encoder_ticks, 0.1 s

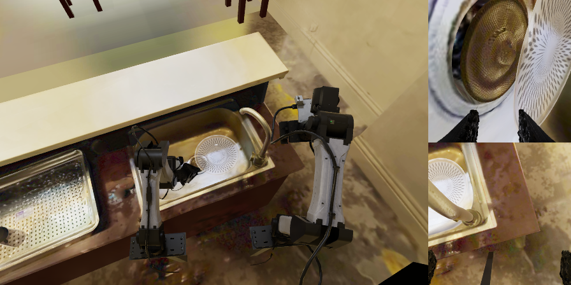R joints -14 76 98 -83 -6 -13, 273 -278 308, 48 -1 -88, 0 -100 1, 94. L joints -6 148 46 48 40 -51, 359 82 -156, 38 -69 -61, 35 -50 79, 33. Camera -113 10 963, 49 -2 -87, -8 -100 -2
1887,2914,3159,1098,1985,1899,94,1984,3737,2576,2598,2504,1465,33

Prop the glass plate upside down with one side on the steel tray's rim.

1887,2914,3159,1098,1985,1899,94,1982,3743,2585,2629,2481,1460,32
